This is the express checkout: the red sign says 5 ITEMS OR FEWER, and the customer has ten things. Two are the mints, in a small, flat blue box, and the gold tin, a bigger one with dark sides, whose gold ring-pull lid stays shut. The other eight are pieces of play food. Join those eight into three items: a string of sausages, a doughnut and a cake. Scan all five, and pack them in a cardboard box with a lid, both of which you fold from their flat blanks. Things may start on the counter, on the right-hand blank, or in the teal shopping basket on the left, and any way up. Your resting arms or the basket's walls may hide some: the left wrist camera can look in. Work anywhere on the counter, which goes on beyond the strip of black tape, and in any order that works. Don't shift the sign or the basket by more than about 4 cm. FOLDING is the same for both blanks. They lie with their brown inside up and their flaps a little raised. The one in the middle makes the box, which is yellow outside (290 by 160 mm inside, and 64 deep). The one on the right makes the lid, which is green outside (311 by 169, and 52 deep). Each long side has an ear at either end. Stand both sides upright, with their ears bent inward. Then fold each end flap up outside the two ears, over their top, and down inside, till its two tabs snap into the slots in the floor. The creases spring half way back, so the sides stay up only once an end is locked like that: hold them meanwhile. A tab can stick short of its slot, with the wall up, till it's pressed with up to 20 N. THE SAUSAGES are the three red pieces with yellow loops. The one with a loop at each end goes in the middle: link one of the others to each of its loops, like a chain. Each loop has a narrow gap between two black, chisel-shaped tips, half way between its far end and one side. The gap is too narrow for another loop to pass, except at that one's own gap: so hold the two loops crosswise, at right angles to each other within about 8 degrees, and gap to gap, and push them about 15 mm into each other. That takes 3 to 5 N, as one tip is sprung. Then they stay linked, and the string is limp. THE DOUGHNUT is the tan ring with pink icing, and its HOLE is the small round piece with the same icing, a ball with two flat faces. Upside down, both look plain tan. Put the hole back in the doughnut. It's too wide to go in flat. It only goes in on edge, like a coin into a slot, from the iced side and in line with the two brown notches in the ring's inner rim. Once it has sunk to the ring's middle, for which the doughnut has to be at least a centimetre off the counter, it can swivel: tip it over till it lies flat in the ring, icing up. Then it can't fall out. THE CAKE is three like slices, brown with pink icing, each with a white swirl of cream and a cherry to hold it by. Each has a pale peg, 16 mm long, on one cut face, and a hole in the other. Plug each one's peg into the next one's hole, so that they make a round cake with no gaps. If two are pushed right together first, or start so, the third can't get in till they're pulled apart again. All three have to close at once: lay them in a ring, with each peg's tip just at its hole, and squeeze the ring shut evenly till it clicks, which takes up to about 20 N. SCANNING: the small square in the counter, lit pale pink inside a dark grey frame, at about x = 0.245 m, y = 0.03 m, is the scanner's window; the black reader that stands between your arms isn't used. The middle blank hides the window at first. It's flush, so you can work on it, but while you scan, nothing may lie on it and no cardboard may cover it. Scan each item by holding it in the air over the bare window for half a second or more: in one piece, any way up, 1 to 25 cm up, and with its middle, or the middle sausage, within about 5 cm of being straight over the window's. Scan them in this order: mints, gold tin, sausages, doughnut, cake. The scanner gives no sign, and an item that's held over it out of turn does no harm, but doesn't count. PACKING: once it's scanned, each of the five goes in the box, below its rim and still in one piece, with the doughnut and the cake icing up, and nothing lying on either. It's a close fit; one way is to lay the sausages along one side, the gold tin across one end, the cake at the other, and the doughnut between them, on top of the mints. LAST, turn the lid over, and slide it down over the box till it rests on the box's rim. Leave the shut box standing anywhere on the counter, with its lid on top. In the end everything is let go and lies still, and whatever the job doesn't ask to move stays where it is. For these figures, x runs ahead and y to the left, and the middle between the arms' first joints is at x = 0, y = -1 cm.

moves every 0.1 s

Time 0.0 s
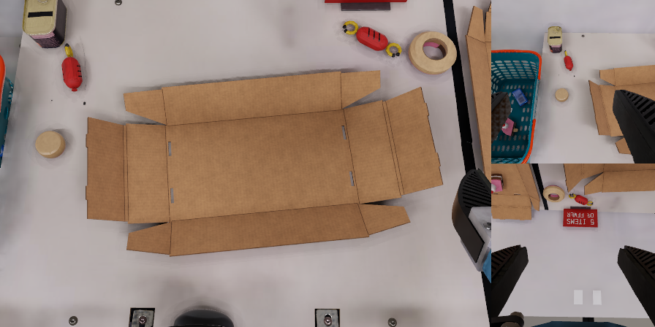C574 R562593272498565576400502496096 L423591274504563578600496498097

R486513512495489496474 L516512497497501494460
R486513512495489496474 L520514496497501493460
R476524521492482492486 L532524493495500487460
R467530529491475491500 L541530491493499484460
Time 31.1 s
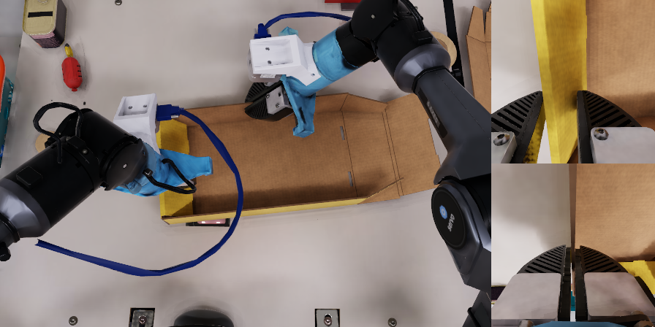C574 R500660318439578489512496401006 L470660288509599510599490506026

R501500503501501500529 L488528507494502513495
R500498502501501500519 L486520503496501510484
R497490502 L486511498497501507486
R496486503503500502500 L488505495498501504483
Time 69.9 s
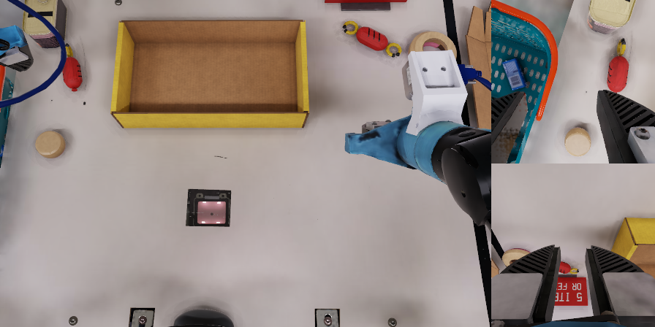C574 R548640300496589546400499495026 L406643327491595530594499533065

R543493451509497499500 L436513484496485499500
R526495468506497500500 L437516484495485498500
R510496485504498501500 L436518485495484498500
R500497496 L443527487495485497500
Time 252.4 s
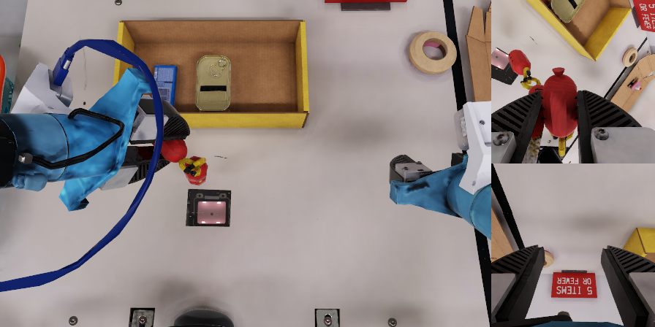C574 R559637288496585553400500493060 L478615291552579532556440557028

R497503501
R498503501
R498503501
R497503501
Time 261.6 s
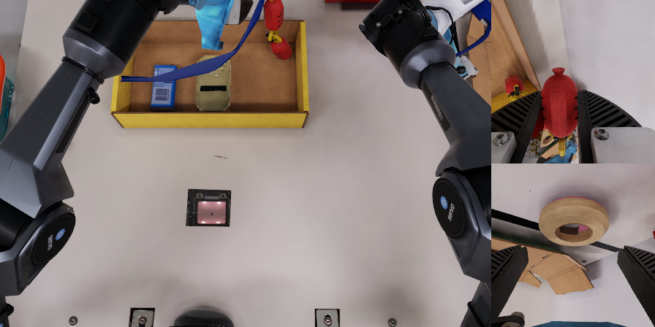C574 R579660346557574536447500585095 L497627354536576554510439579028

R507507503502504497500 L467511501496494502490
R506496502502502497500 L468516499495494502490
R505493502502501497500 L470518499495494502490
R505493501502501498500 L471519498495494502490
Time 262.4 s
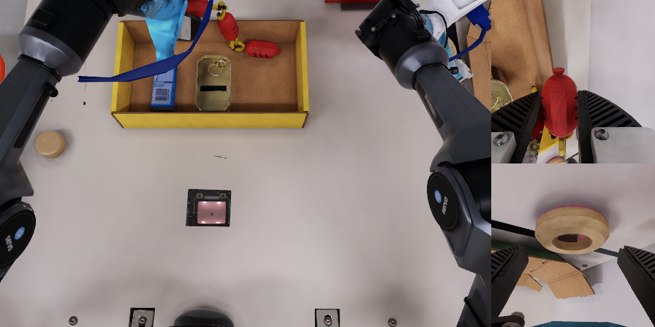C574 R579662347558573536448499585095 L478638352525585547503451587028

R505494500 L470511488489492504490
R505494500 L470511486488491504490
R505494500 L471510486488491504490
R505494500 L476513491491494503490
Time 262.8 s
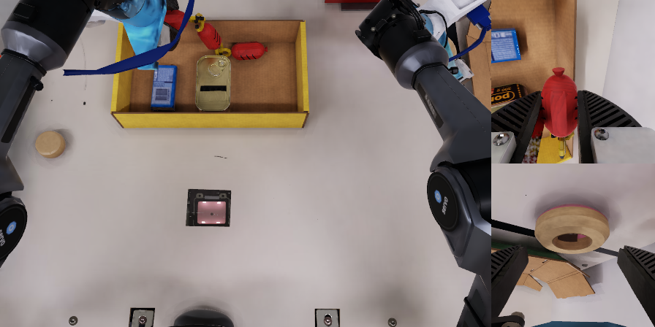C574 R579662347558573536448499585095 L469641348518591538498462592028

R505494499 L479516495495496502490
R504495499 L484521499497498502490
R503497499 L486525500
R503497498 L490525502
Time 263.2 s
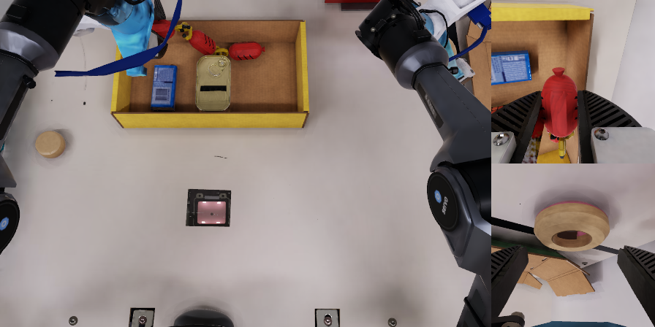C574 R580661347559572537448499585095 L463647348515592535496465594028

R503497498 L491527503
R503497498 L493528504
R503497498 L495530503
R503497498 L497532502
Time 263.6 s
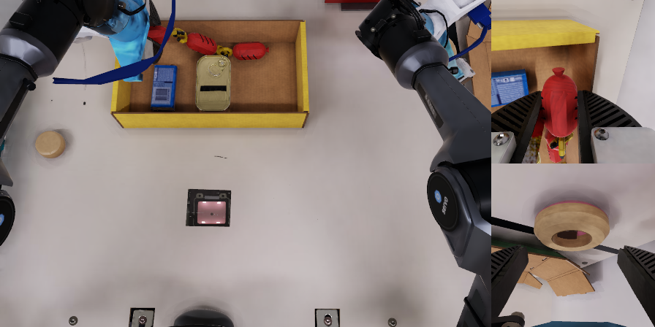C574 R580661347559572537448499585095 L461653349515592537496463593028

R503497498 L498536502
R502498498 L499529500
R502498498 L500520499
R502499499 L499513499
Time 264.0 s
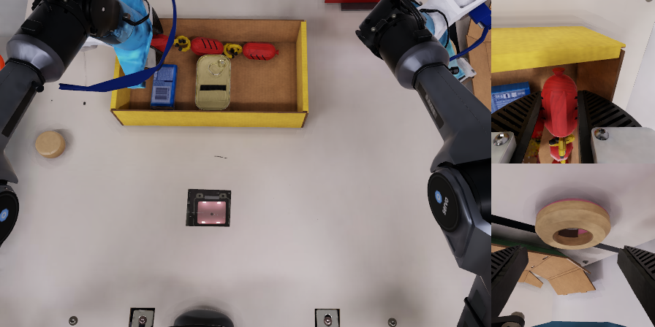C574 R580661347559572537448499586095 L460659349515592536497464593028

L499510499
L499510499
L499510499
L499510499
L499510499
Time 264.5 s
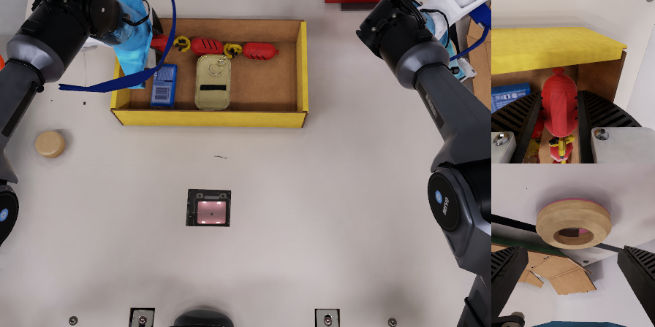C574 R580661347560572536448499586095 L460659349515592536497464593028

L499509499
L500507499
L500504499
hold
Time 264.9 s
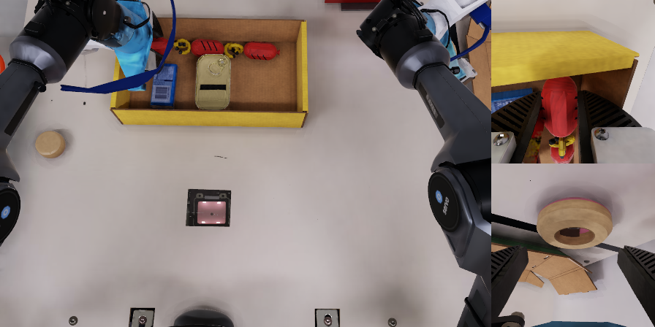C574 R580661347560572536449500586095 L460661349515592536496465593028

hold
hold
R499510500 L501500500499500500514
R498521500 L501500500499500500509
R497527500 L500493496499500500506
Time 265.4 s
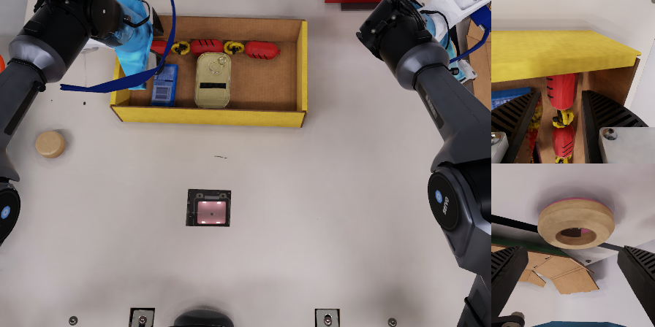C574 R581662347561571536450499587095 L460661350515592536496464593036

R496532501 L497488491
R495526501 L496481487
R495517502 L495475485
R495510502 L494466484
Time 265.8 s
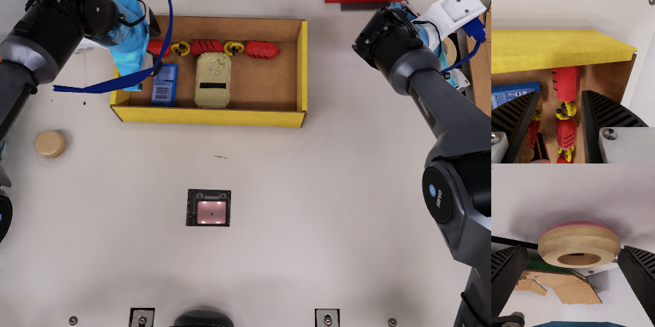C574 R581667346561571535451499587095 L460657347515592535496465594036

R495508502 L493461483
R495509502499498500460 L494456473502504498540
R495508502499498500460 L496454465505508497540
R490487498498498503460 L498458454509512495540
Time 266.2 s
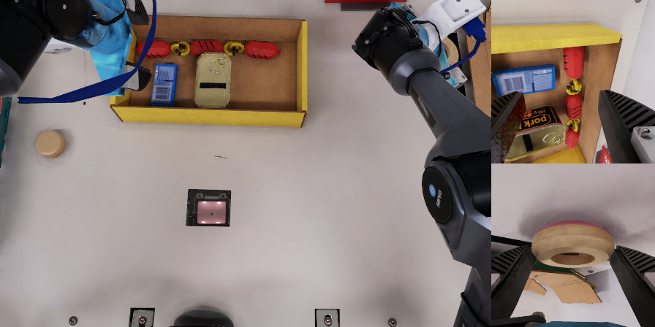C574 R581667346561571535450499587079 L458644338519591537500463593074

R485467494497498506460 L501462449512515494527
R467463481494498517460 L502465447514516494515
R451465471492498527460 L503465446516516494505
R439475464491497533490 L502464447517515494500
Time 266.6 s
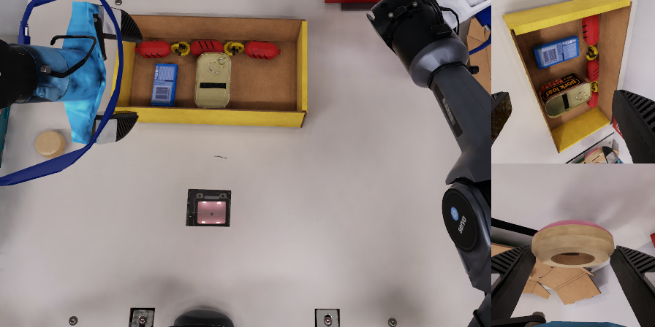C574 R572656340546583531451495587079 L459633319533584544513450585095

R434483461490496535490 L502464447518515494500
R432485461490497536490 L502464447519515495500
R433484460491497536490 L502465446520514496500
R434483459492498536490 L502465445520513497500
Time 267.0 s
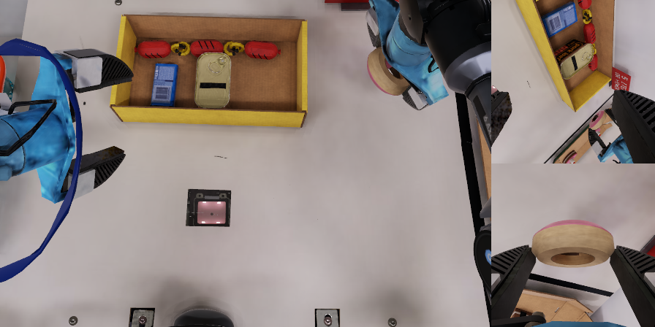C574 R551648327510597522454485587079 L459622301545571554522433571095

R435483459493499536490 L502465445521513497500
R435482459493500536490 L502466445521512498500
R434482459494500536490 L502467444521512498500
R434480460495502536490 L503469442520511499500
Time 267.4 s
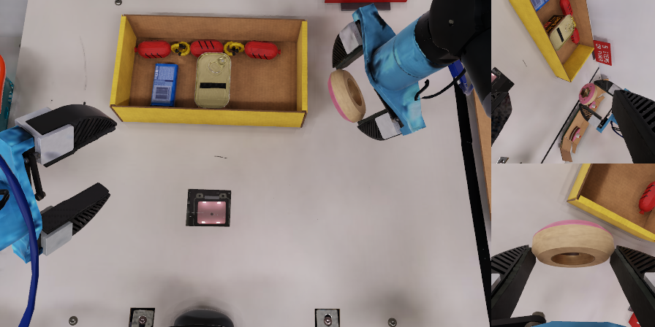C574 R532642313474595515463476590079 L459611283554555563528417549095

R434478461496503536490 L503470440521511499500
R435477463496505535490 L502480459514507500500
R435475466498507535490 L503491477507505501500
R435474468498509534490 L502498491
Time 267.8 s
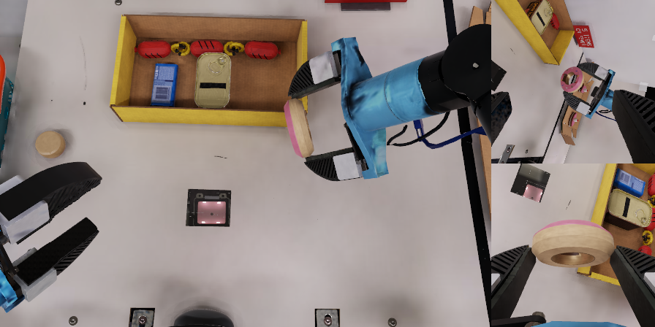C574 R513634298442580511479472594079 L460604271559544567530410533095

R435473468498510534490 L501500496
R436472469498511533490 L500500497
R437472469497513532490 L500499497
R439471470496515531490 L507503500498506499500
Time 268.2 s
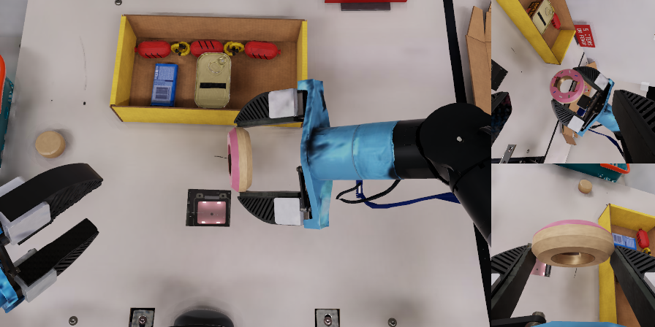C574 R492626285419557516499472596079 L460604271559544567530410533095

R441471470495517530490 L515508502495512498500
R462479484496513520490 L522511504493518497500
R483488498498509511490 L525512504491520496500
R496494506499505504490 L525511503492521496500
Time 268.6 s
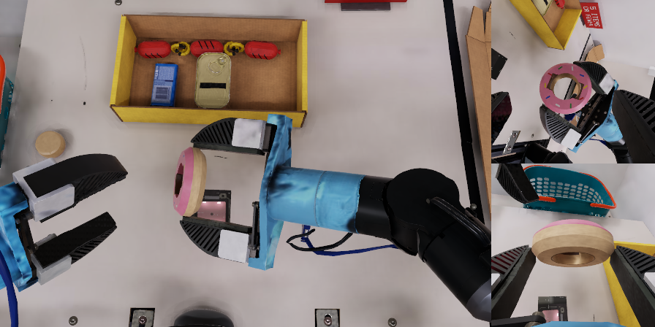C574 R480620278412541523515476596079 L465608273570548553533413536095

R499498506500504502490 L524509503493520496500
R499499504500503501490 L517502501496514497500
R499499504 L510498499498508498500
R499499504 L505496498499504498500
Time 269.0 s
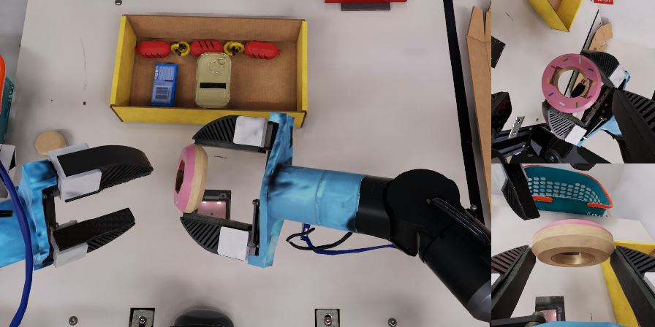C574 R480620279412540525516476596079 L469612275577549541535414537095

R499499503 L504494497500503499500
R499499503 L504495498501503499500
R499499503 L503495497
R499499503 L503496497
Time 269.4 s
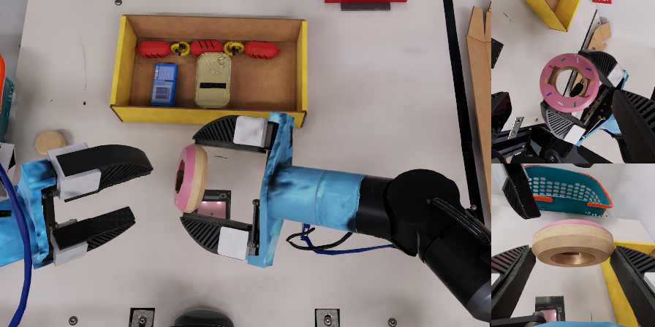C574 R480620279412540525516476596079 L469611275577548541535413536095

R499499503 L503496497
R499499503 L503496497
R499499502 L503496497
L503496497
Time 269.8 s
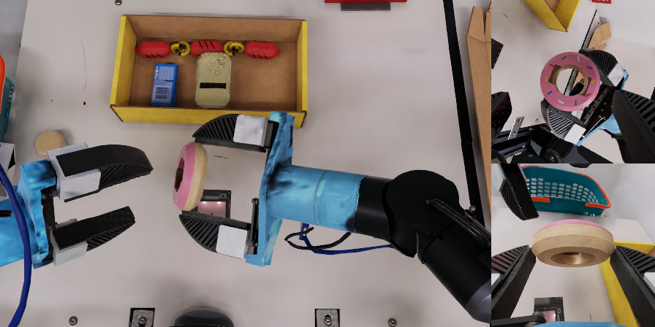C574 R480620280412540526518476596079 L469611275577548541535413536095

L503496497
L503496497
L503496497
L502498499
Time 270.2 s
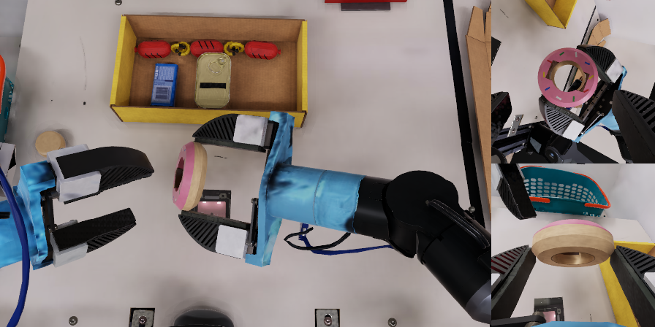C574 R480620280412540526518476595079 L470610274578548540535413535095

hold
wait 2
L505501502503501500500
L510503504505502501500
L513506506507502502500
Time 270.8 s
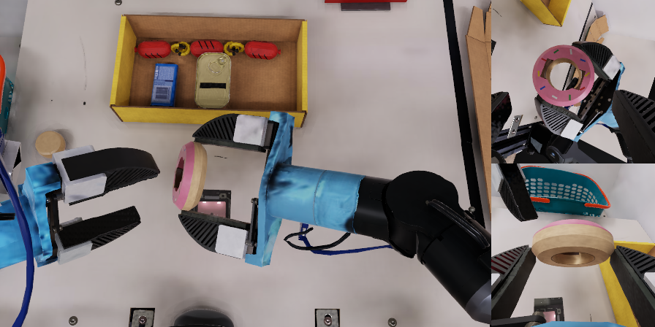C574 R480620280412540526518476595079 L472610275579546540536412531095

L513509508508501502500
L512511509505500501500
L512511509503499501500
L512511508
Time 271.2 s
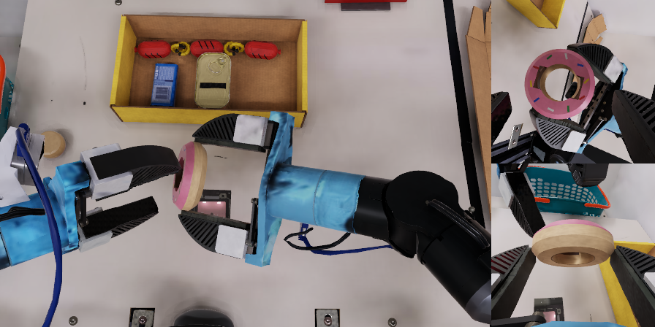C574 R480620280412540526518476595079 L477612277579545541537411525095

L512511508
L512511508
L512511508
L512512508
